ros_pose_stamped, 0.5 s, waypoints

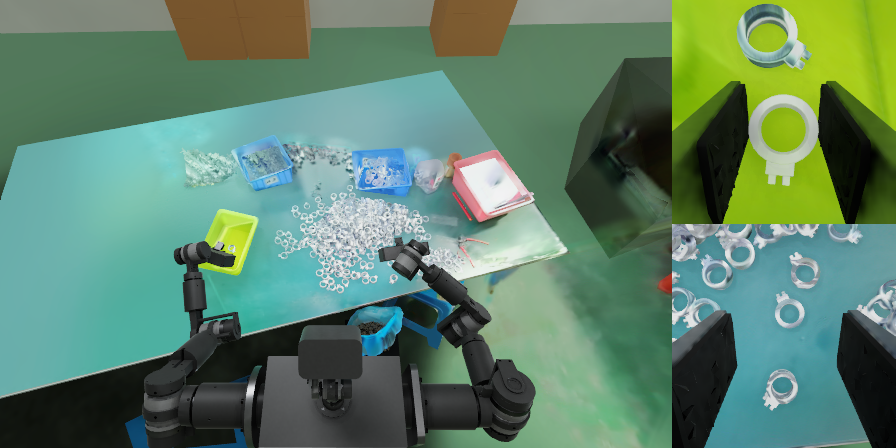R 545 -217 137, 42 7 -90, 15 -99 -1, 40. L 603 456 31, 48 -18 -86, -34 -94 1, 28. Camera -115 -24 1338, 55 2 -83, 1 -100 -2
right_pose: {position: {x: 0.5451, y: -0.2174, z: 0.1373}, orientation: {x: -0.973, y: -0.075, z: -0.218, w: 0.019}}
right_gripper: {position: 0.0401}
left_pose: {position: {x: 0.6032, y: 0.4559, z: 0.0312}, orientation: {x: 0.950, y: -0.165, z: 0.261, w: 0.050}}
left_gripper: {position: 0.0283}

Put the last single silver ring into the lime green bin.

right_pose: {position: {x: 0.5467, y: -0.2161, z: 0.1391}, orientation: {x: -0.974, y: -0.069, z: -0.213, w: 0.015}}
right_gripper: {position: 0.0384}
left_pose: {position: {x: 0.6033, y: 0.4557, z: 0.0266}, orientation: {x: 0.950, y: -0.166, z: 0.260, w: 0.050}}
left_gripper: {position: 0.0217}
